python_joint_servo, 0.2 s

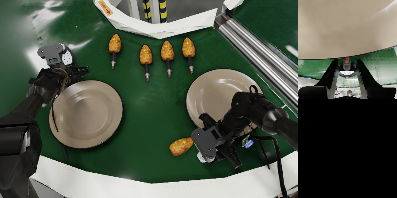R joints 27 107 -64 29 58 -110, 250 -76 16, -21 37 -90, -87 -49 1, 45. L joints 4 118 -78 26 16 -34, 527 371 19, 62 18 -77, -27 96 0, 31. Camera -12 -6 856, 46 10 -88, 4 -99 -10
right.servo_j([0.478, 1.874, -1.118, 0.509, 1.004, -1.926])
right.gripper.move(0.045)
left.servo_j([0.065, 2.065, -1.359, 0.454, 0.283, -0.590])
left.gripper.move(0.031)

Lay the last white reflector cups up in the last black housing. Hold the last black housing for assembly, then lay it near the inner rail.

right.servo_j([0.476, 1.884, -1.119, 0.510, 1.003, -1.929])
right.gripper.move(0.036)
left.servo_j([0.065, 2.066, -1.359, 0.454, 0.285, -0.590])
left.gripper.move(0.030)
